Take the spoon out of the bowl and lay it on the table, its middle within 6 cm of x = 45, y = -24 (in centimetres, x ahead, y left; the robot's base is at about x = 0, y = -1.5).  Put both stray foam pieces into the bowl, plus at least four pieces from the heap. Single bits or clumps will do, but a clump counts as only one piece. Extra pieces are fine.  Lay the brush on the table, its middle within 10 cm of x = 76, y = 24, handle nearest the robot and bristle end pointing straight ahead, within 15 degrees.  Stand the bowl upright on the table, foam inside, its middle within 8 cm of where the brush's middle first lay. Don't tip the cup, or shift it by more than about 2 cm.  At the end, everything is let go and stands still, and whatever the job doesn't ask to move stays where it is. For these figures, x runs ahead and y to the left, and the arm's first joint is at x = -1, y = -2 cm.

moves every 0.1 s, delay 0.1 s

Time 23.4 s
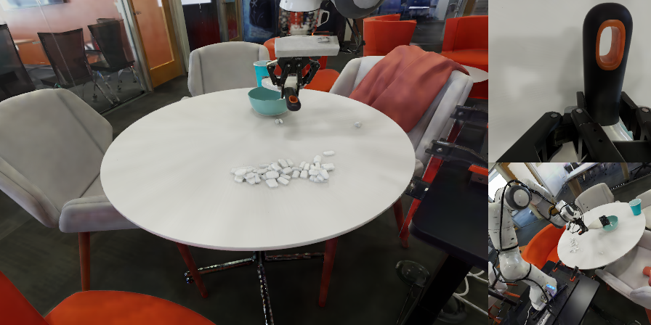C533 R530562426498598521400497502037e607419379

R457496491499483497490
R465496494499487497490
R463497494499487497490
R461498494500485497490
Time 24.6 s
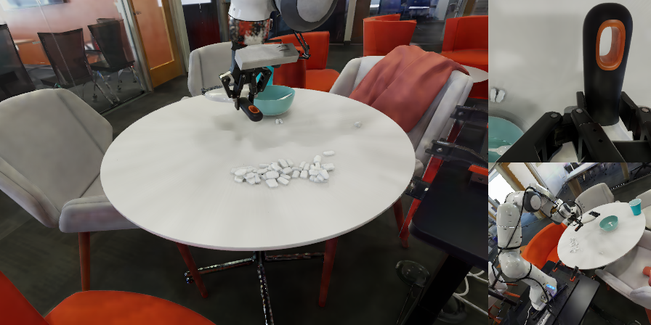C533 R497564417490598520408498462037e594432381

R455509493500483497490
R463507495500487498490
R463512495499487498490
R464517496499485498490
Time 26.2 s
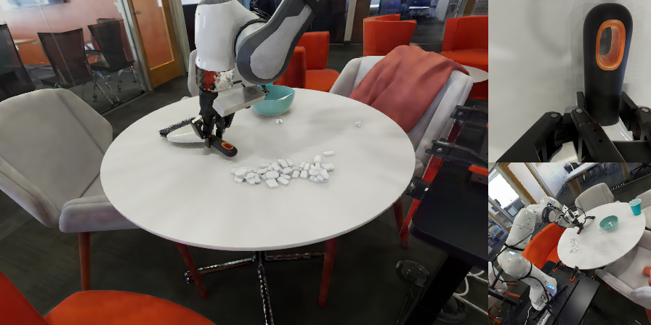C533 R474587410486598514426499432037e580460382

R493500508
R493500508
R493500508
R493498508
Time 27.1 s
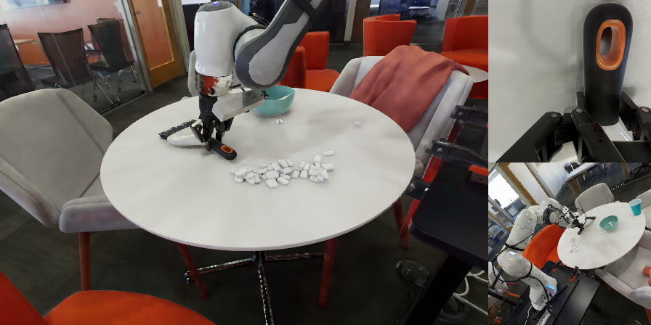C533 R474590410486598514426499432037e579462381

R495497506
R496497505
R498498503
R500498501
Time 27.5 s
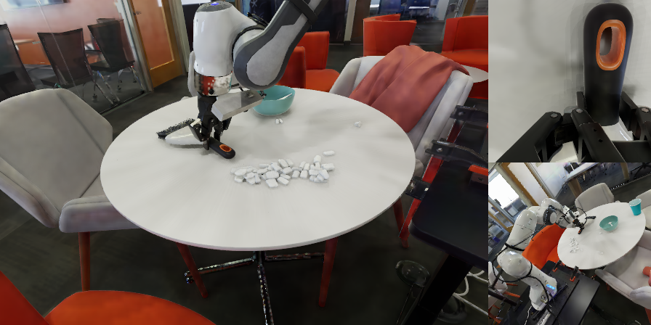C533 R473590412485598515428500431037e579463381

R501498499
R501498499
R501498499
R501498499
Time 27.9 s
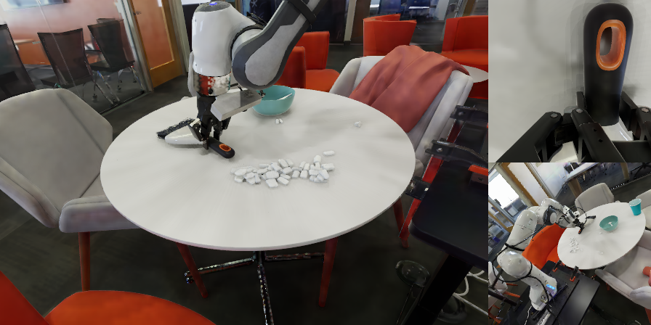C533 R472590412486598516428500431037e578463381

R501498499
R501499499
R501498499
R501498499
R501498499
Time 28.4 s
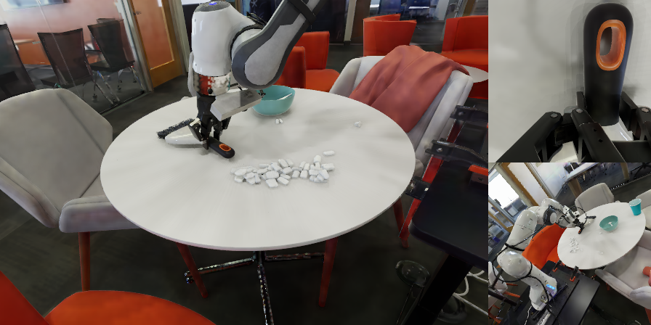C533 R472590412486598516428500431037e578463381

R501498499499500500527
R501497499499500500527
R501497499500500500527
R502497499500500500519
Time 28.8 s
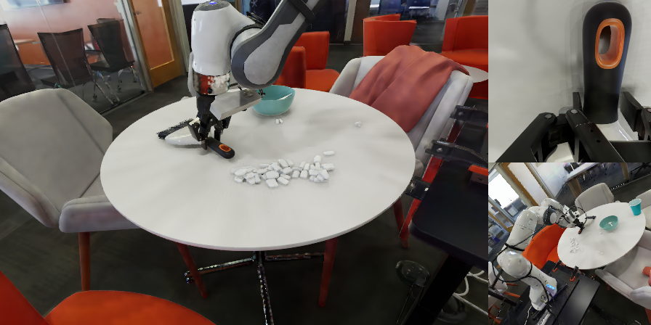C533 R472589412485598515427500431049e578463381

R506489498500500499510
R508481497
R521469507499497499500
R533461517499493499500
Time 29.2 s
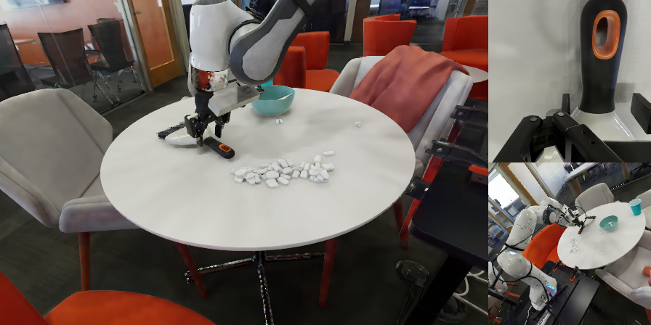C533 R471586413485598516428500431064e579461381

R543464526499490498500
R548470530498488498500
R548477528498487498500
R538486517498489499500
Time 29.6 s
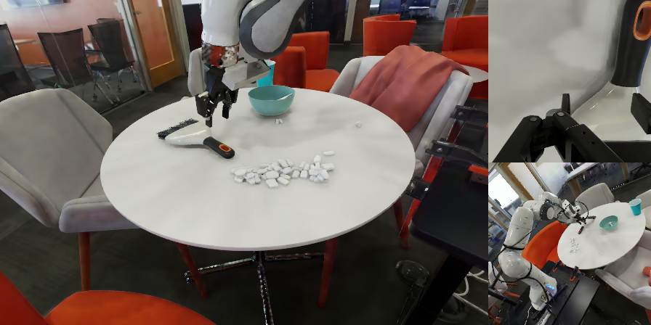C533 R480575422485598515434501425064e586452386

R534489516498489500500
R532490517498488500500
R532489522498487501500
R527490519499489501500
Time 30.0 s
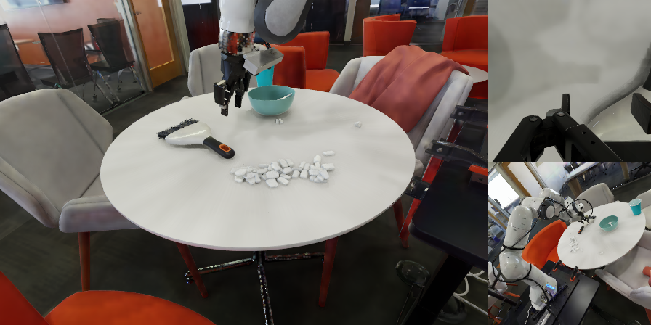C533 R489572430485598512443502418064e594447391

R529490521499489501500
R529490522499488501500
R531489525499487501500
R527491521499490501500
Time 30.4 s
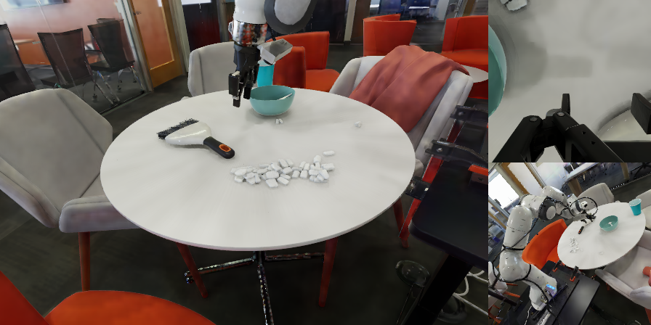C533 R497569439484598510453502412064e601445395

R529492523499490501500
R529492523499489500500
R532492527499487500500
R527493522499489500500
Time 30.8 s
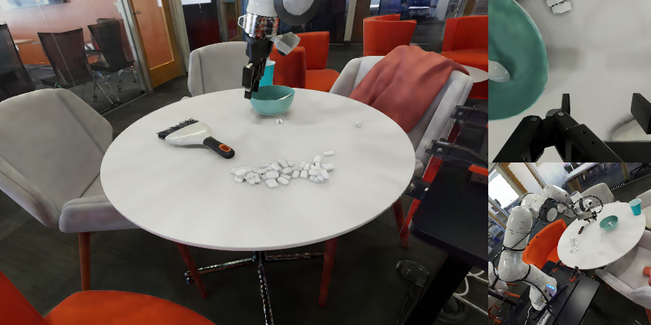C533 R505567448483598508463501407064e608444398

R527493524499489500500
R527494526499489500500
R528494529499488500500
R523495526499490500500
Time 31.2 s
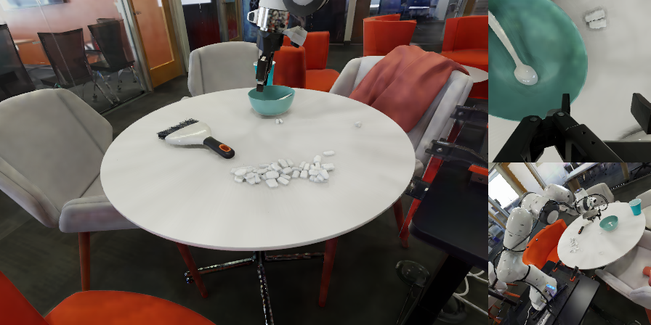C533 R514565456483598505474501403064e615444401

R522496530499490500500
R521498532499489501500
R522500535499488501500
R517502531499490502500
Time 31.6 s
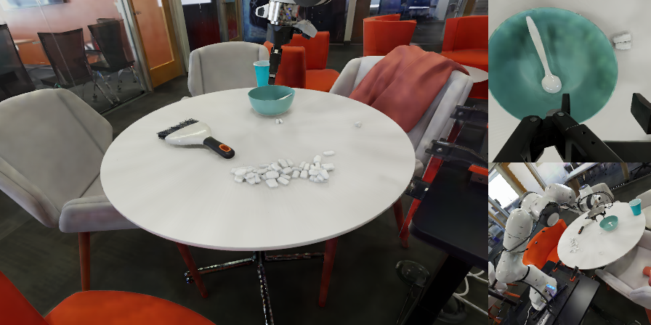C533 R523562464484599503485501401064e620444402

R514506529499492502500
R510508525499493502500
R507509523499493502500
R505509521499494502500
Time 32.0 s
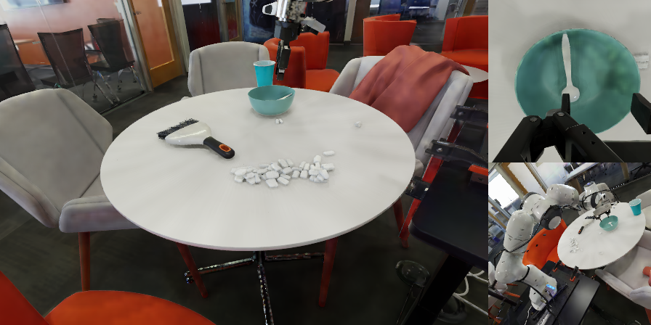C533 R530562472485599502494501400064e623446404

R502508516499496502500
R501509514499498503500
R500509513
R501510513
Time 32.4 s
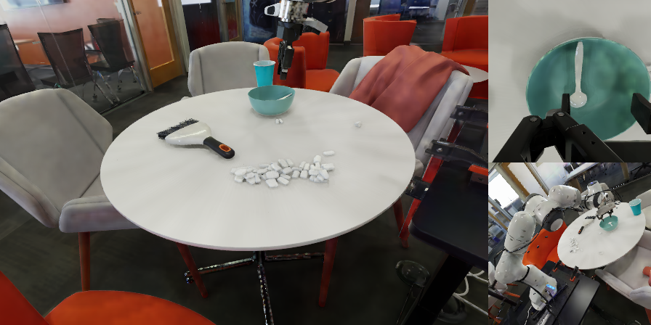C533 R532563476485599501499501400064e624448405

R501510513
R500509511
R499511509
R498512508
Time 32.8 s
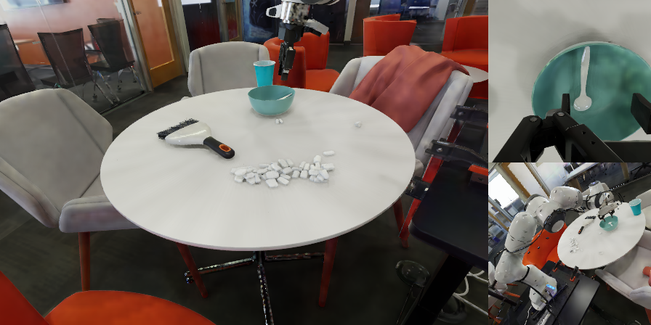C533 R533564477484599500500500400064e625450406

R497511507
R497510507
R497508507
R497506507
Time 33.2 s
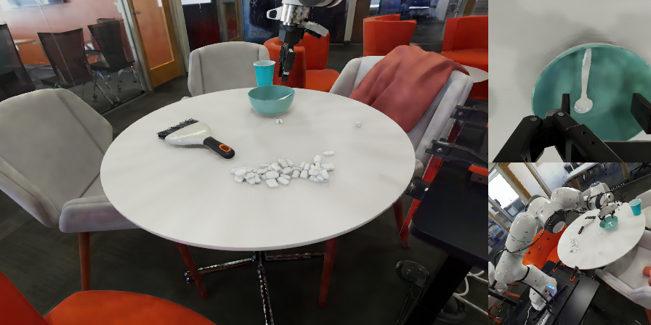C533 R533566478484599500500500400064e625451406

R497506507
R497505506
R497505505
R497504504
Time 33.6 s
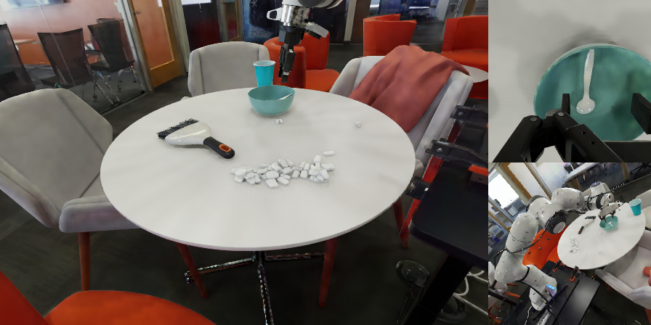C533 R533566479483599500499500400064e625452407

R497502503
R498501502
hold
hold
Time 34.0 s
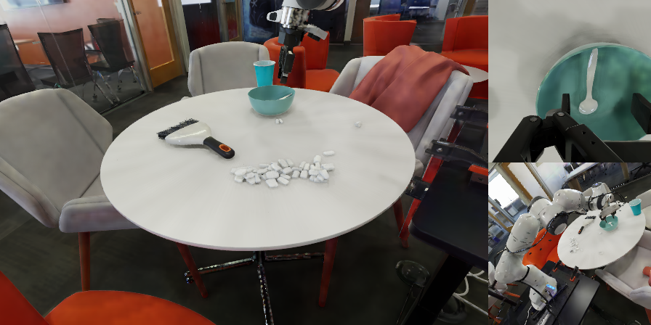C533 R533567479482598499499499400064e625454407

hold
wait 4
R499508500501500500465
R497517499501499501465
R494529499501498501468
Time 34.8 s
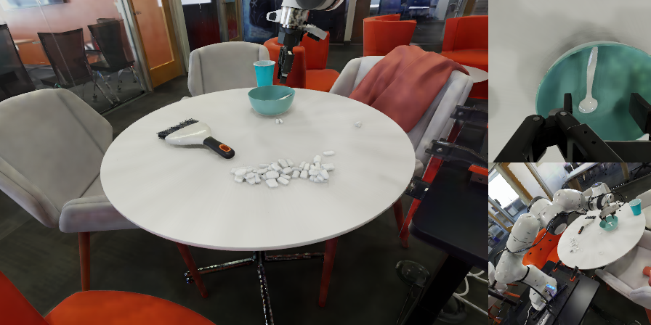C533 R532568479482598499499499400056e624455407

R493536500501498502478
R493536502501498502488
R493532504
R494526505
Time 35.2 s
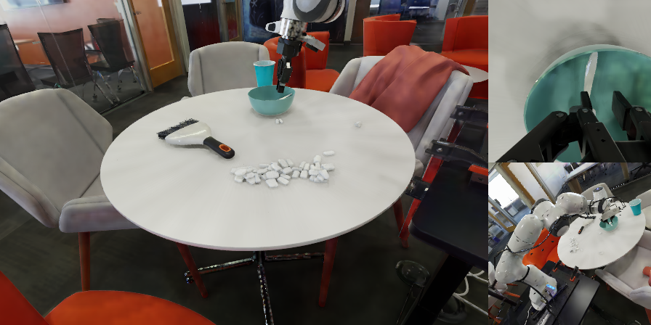C533 R531576478481598498501499400028e623459408

R494521506501499502500
R494517506
R495515506
R496514506
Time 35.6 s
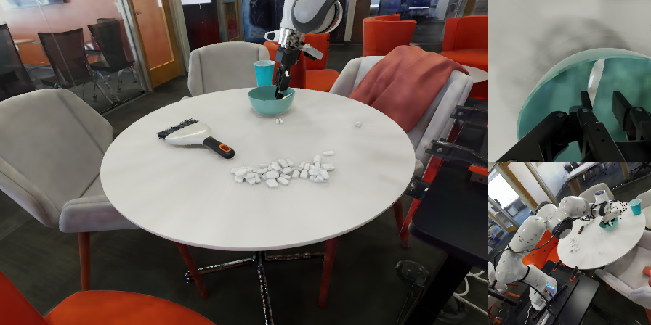C533 R530582478480598498502498400028e621464408

R496513505
R496512505
R497511504
R497510504
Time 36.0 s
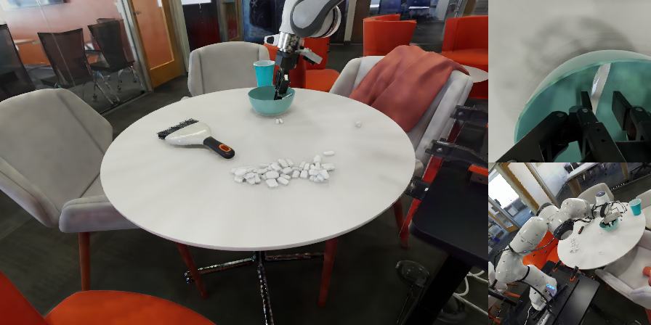C533 R529585478480598498503498400028e620467408

R498507504
R498505505
R499504505
R499503505
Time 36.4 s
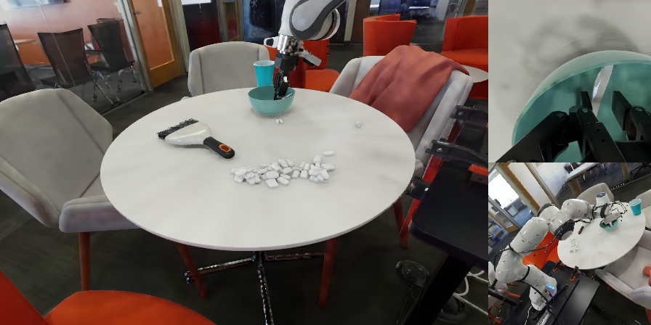C533 R528586478479598498503498400028e620468408

R499503504
R499504503
R499503502
R499503502
